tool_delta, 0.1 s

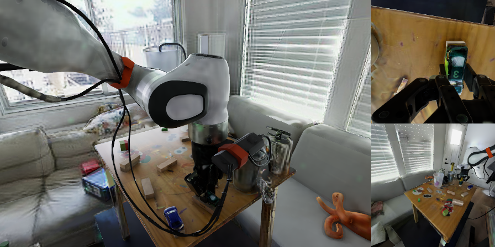R 43 379 421, 1 100 0, -72 0 -70, 29. Camera 416, -1 39 92, 100 4 0

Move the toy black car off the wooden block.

R492501471499500516472
